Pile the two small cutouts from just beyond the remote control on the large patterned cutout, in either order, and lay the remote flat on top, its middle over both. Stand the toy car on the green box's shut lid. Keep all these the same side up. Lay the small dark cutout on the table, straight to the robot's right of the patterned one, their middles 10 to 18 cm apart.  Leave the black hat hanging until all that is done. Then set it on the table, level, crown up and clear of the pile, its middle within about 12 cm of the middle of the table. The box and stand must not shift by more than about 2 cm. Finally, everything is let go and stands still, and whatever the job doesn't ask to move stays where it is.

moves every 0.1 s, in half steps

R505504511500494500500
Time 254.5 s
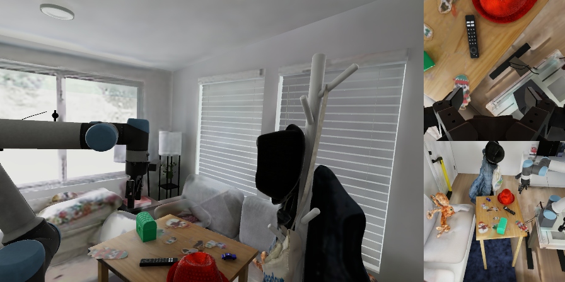C506 R433583449497600498506499400085

R508510525500490500500
R520530555500478500500
R532550583502468500500
R540572607502460500500
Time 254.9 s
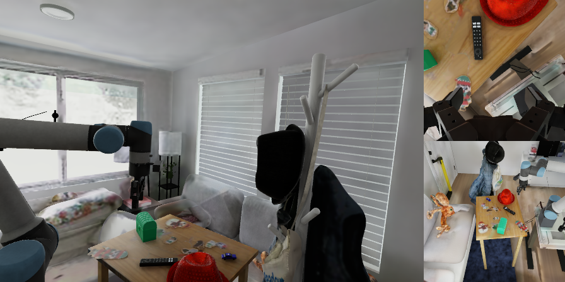C506 R435585454497600498514499401085

R546588622502456500500
R545592620502458500481
R543592617502460500481
R543598619502460500481
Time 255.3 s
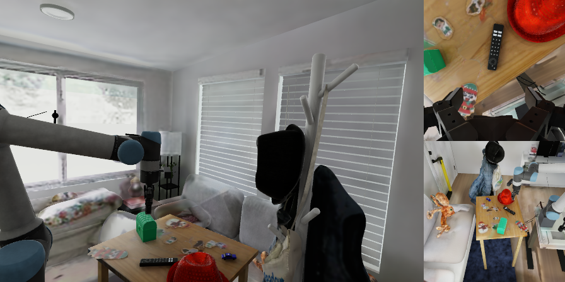C506 R441596468498600499531500405078

R544604623502458500490
R547616635500454500494
R551626644500452498500
R551636652501450498500
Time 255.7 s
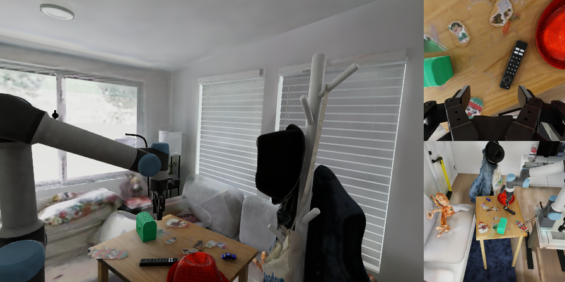C506 R447609484499600499548500412066

R552642656501448498500
R548642655502448500500
R545642652502448500500
R534628634500454500500
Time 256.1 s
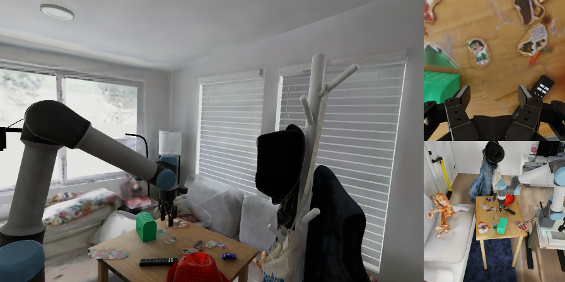C506 R453625502500600500565500424066

R526616617500460500500
R511590590500472500500
R500568566500480500500
R496544540500488500500
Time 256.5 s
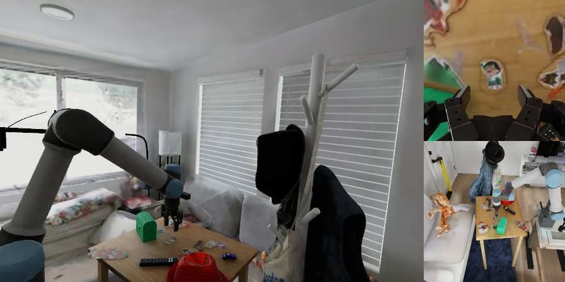C506 R456636514500600500575500433066

R493528522500494500500
R495516512
R495510505
R497506503
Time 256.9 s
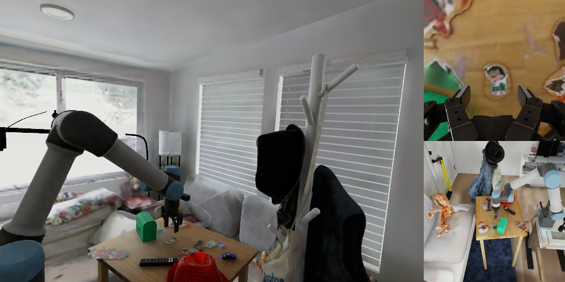C506 R456638516500600500576500435066

R496506501
R496504501
hold
hold
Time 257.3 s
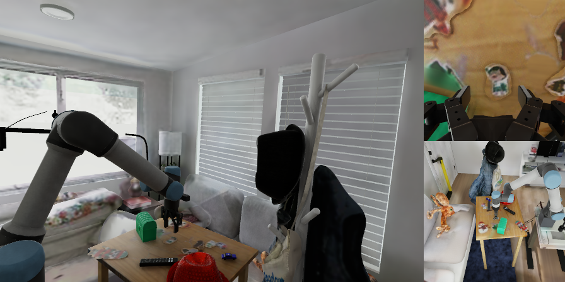C506 R455639516500600500576500435066

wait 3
R503510495
R504520493
R508542490
R509560487
R509564487
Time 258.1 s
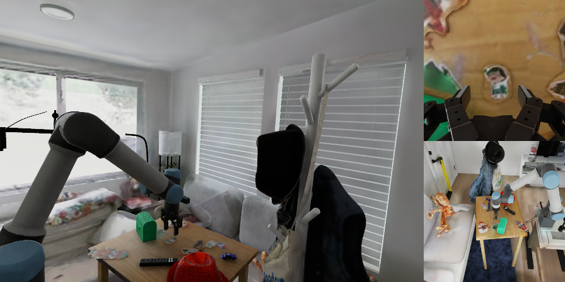C506 R455643516500600500576500435066

R508562490
R504550493
R503540495
R503526495500500500493
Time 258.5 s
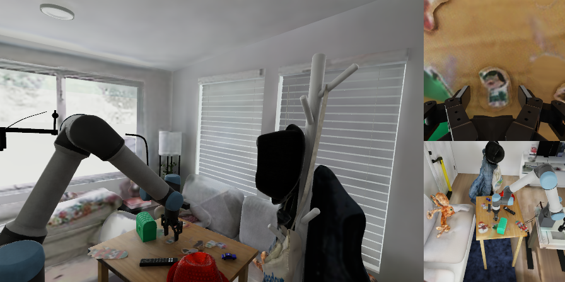C506 R456649515500600500576500435066

R503516495500500500493
R503510495500500500488
R503506495500500500488
R503504495500502500489
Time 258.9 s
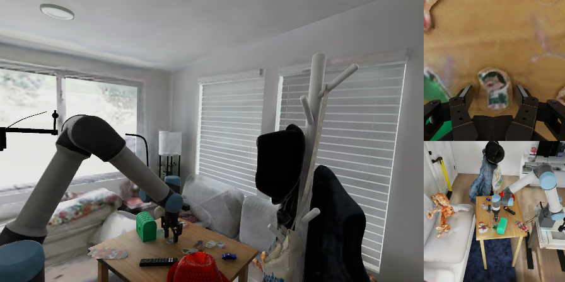C506 R456651515500600500576500435057

R503502497500502500490
R501502498500502500494
R502500500500500500494
R500496498
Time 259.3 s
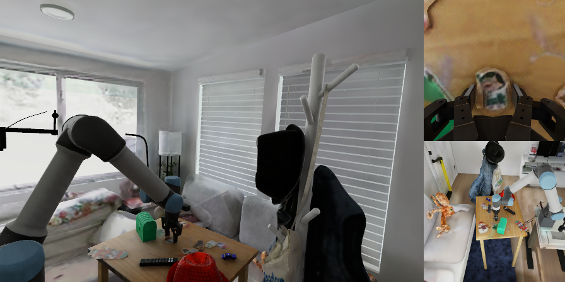C506 R456651515500600500576500435048

R497492497
R497482497
R497472497
R498450499
R498432500
R500432502
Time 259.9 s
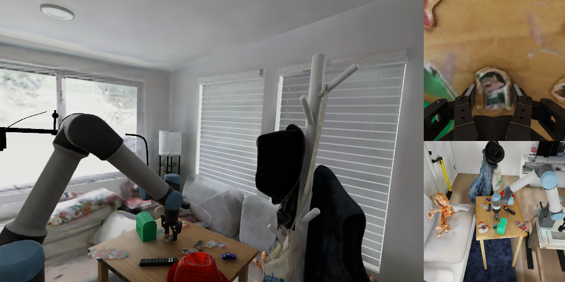C506 R456647514500600500576500435048

R500436502
R500452502
R501466504
R503476503
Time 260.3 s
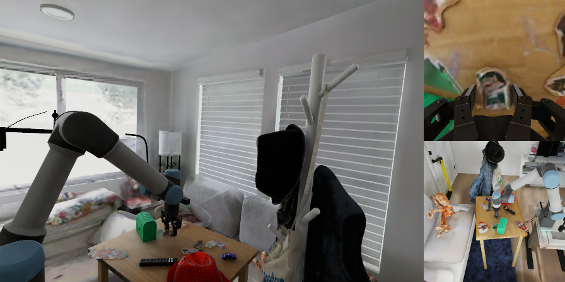C506 R455642514500600500576500435048

R503482503
R503486503
R503486503
R501488504
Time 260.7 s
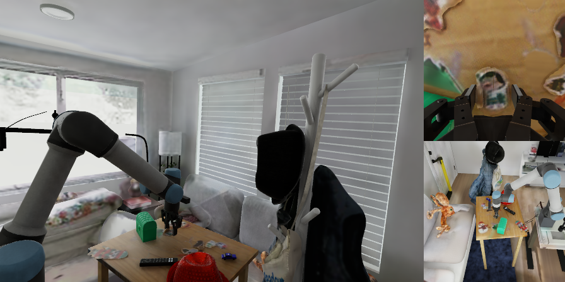C506 R456641514500600500576500435048

R500492502
R500496502
hold
hold
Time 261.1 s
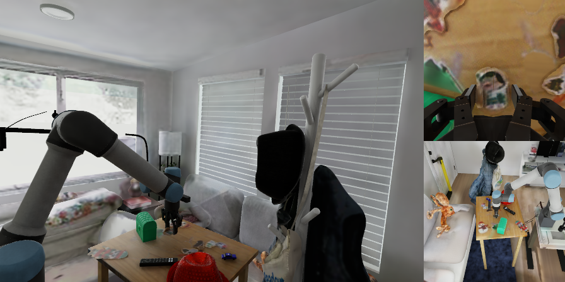C506 R456640514500600500576500435048

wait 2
R509500496498508500500
R519498493500516500500
R500486461500538500500
R480478429500556502500
R432470398500572502500
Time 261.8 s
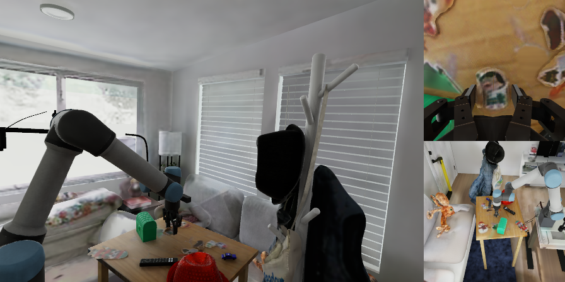C506 R456638511500600500567500426048

R390466378500580502500
R351468377500582500500
R323474382500580500500
R304486396500574500500
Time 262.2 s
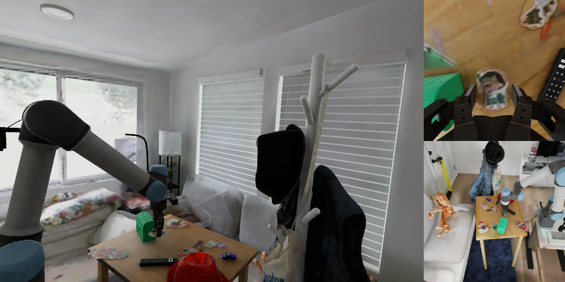C506 R440634497500600500539500408048

R291496409500570500500
R284514423500562500500
R281530435500558500500
R302556446500542500500
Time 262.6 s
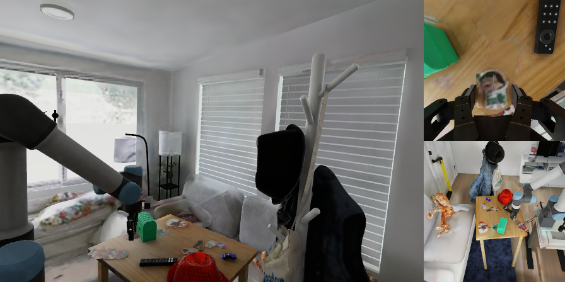C506 R415634487500600500513500401048

R325576454500530500500
R369584465500518500500
R409586474500510500500
R444574481
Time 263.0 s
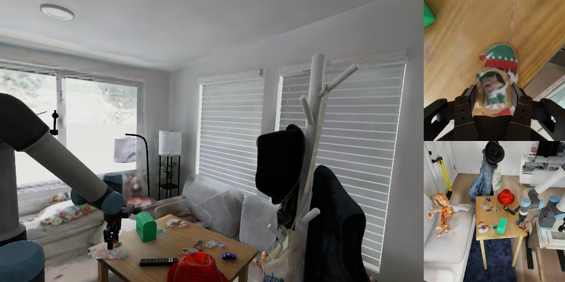C506 R398643483501600500503500400048

R468562488
R483542492
R490528494
R495516495
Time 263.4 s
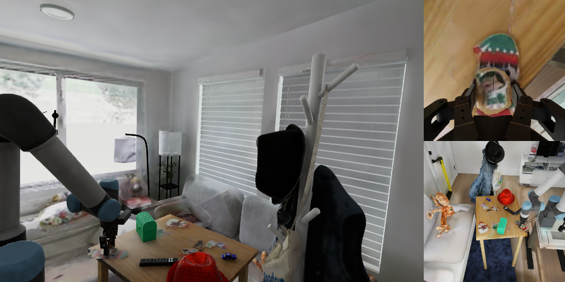C506 R395649483501600501502501400048

R497510495
R497508497
R497506497
R497506497
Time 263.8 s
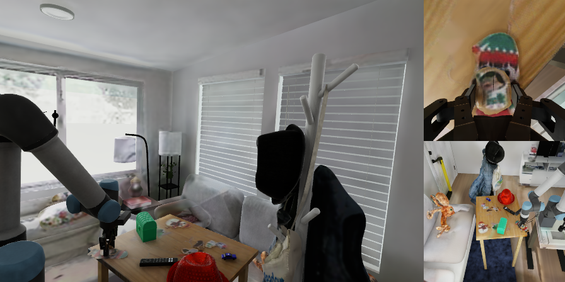C506 R395649482501600500502500400048

R497504497
hold
hold
hold
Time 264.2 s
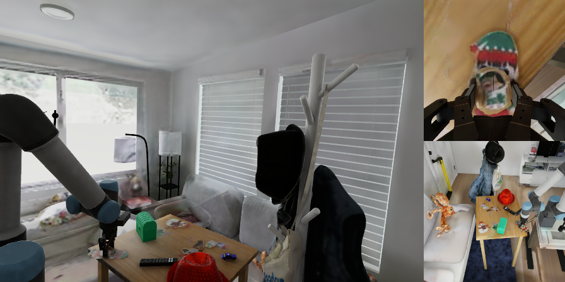C506 R394650482500600500502500400048

hold
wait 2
R500498502500500500511
R500498502500500500511
R500494502500500500511
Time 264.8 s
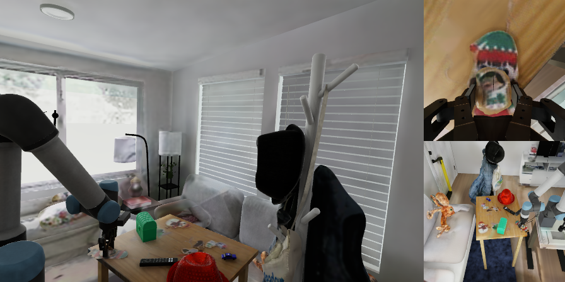C506 R394650482500600500502500400053

R500490502500500500511
R507470502
R513450503
R554428509
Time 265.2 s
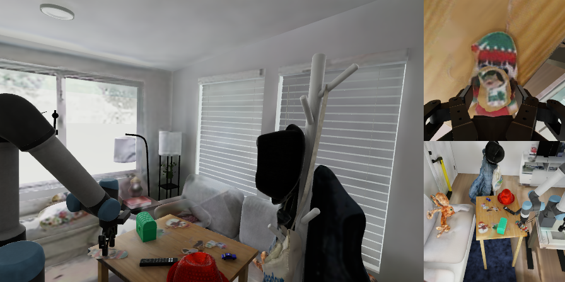C506 R395647482500600500502500400059

R592414513
R639420520500500500508
R674430525500500500508
R697450528500498500508
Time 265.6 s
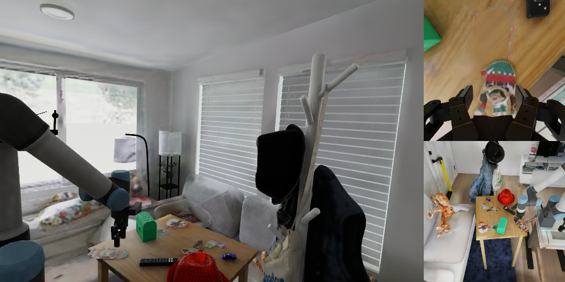C506 R409638484500600500502500400062

R712468528500498500508
R718486529
R722500528
R724510527
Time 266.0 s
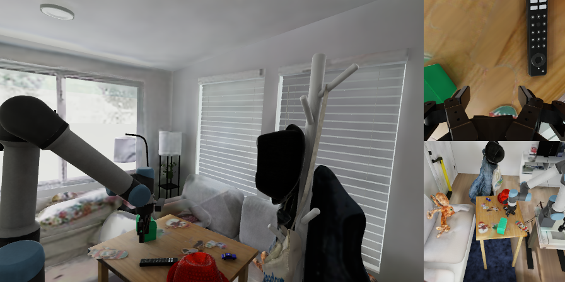C506 R434635488500600500503500400067

R724518527
R719524526
R713526524500498500500
R689526521
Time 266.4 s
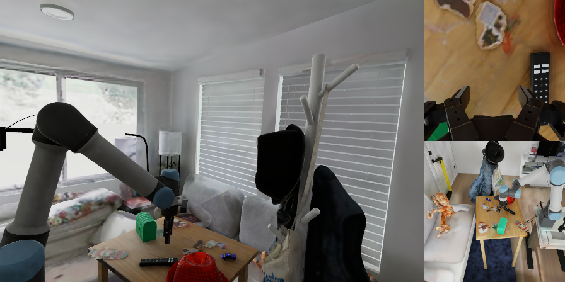C506 R460637492500600500504500400067

R666524517
R627518513
R595514509
R563508504
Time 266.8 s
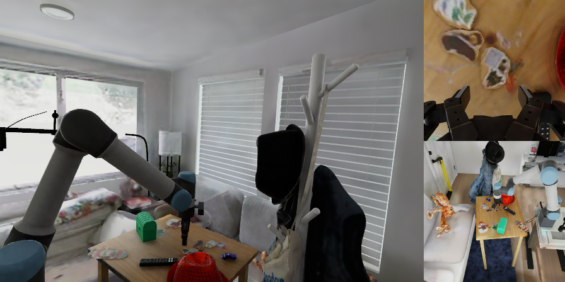C506 R476640494500600500505500400067

R538506503
R523504500
R512502499
R508502498
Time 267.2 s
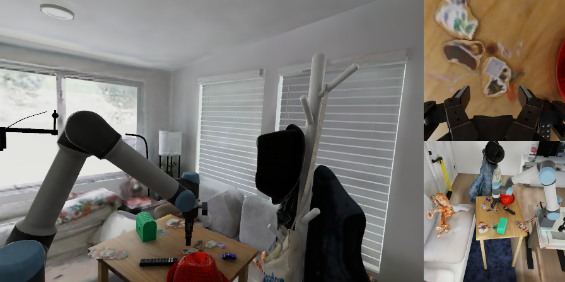C506 R479640495500600500505500400067

R505502497
R505502497
R503502497
hold
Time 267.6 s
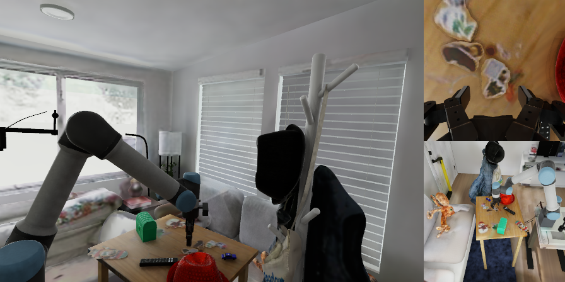C506 R480640494500600500504500400067

hold
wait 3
R498510500
R498518500
R498538500500502500500
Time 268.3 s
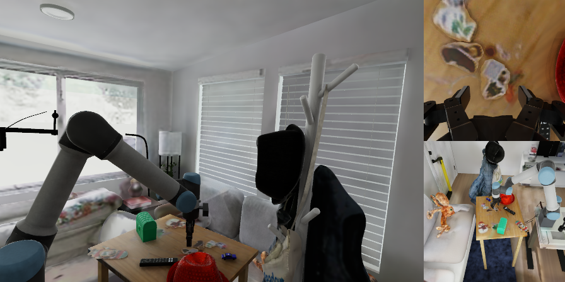C506 R480641494500600500504500400067

R498556500
R498558500
R498556499
R498546499
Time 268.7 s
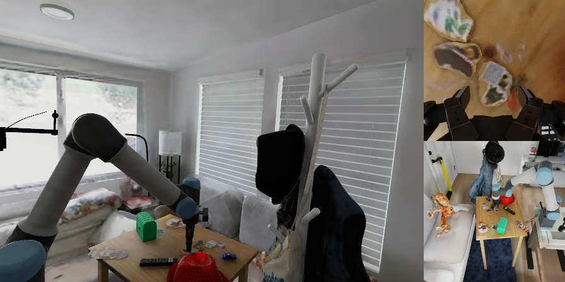C506 R480647494500600500504500400067

R498538499
R498526499500502500494
R498518500500502500494
R498510500500502500489
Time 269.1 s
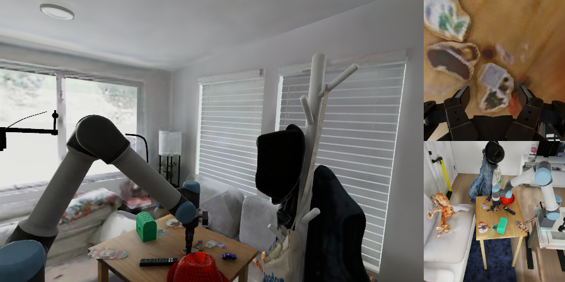C506 R480650494500600500503500400064

R498506499500500500489
R498504499500500500489
R498504499500500500489
R498502500500500500493
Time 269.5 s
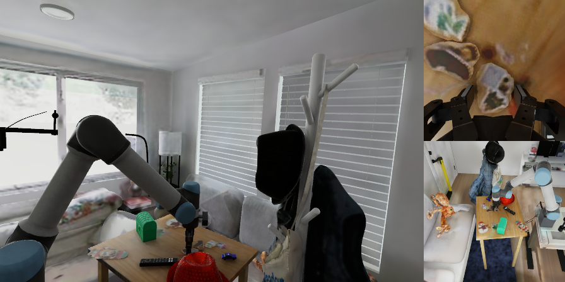C506 R480651494500600500503500400054

R498502500500500500494
hold
hold
R500490500
R500480498
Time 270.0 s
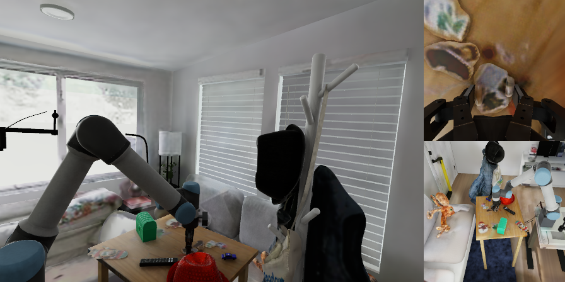C506 R480651494500600500503500400050

R500458498
R500438500
R502434501
R502438501
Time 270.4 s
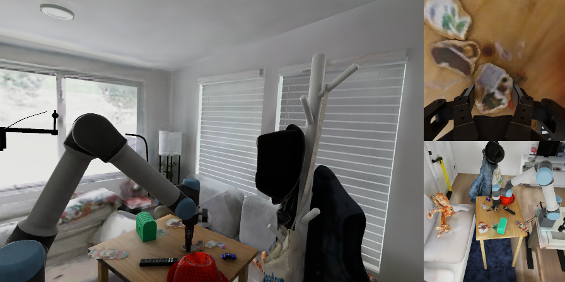C506 R480646494500600500503500400050

R502452501
R502466501
R502476501
R503484503
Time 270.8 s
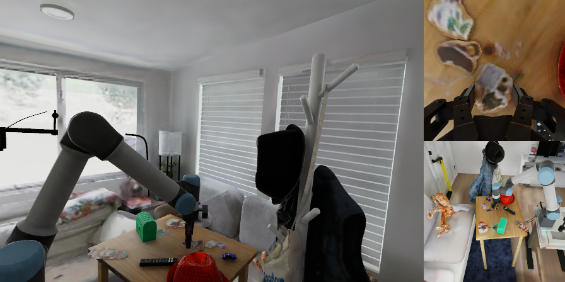C506 R480642494500600500503500400050

R503488503
R502492501
R502496501
hold
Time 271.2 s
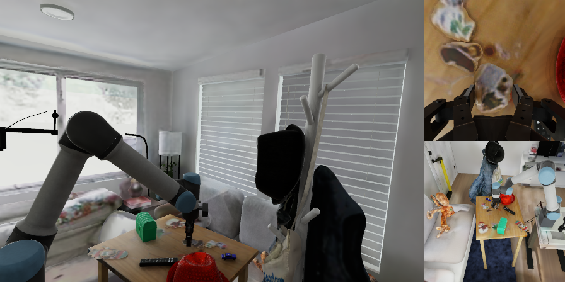C506 R480641494500600500503500400050

hold
hold
R500504500
R500504500
R500504500
R500504500
R498504500
R498504500
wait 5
R487494497
R474486494
R437472489
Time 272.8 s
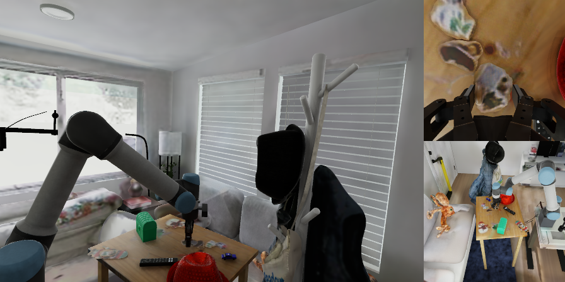C506 R479641494500600500503500400050

R401458486
R361450480
R328446474
R305450472
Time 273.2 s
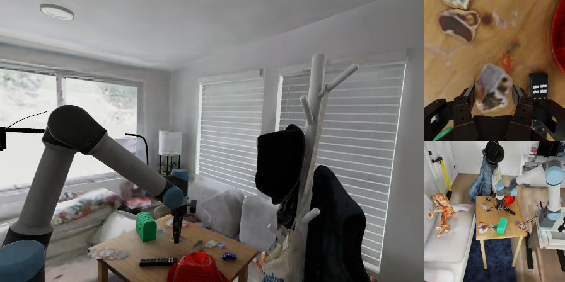C506 R464636492500600500503500400050

R292456469
R283466467
R279474466
R279488466
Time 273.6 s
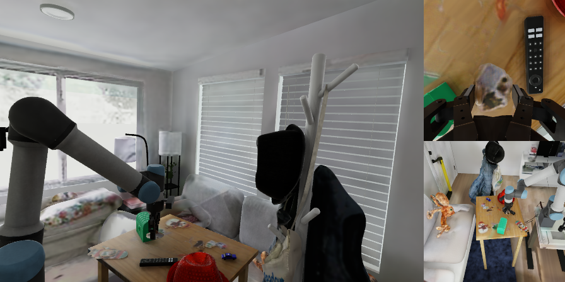C506 R438632489500600500503500400050

R278498464500498500500
R282520465
R287538466
R313560470
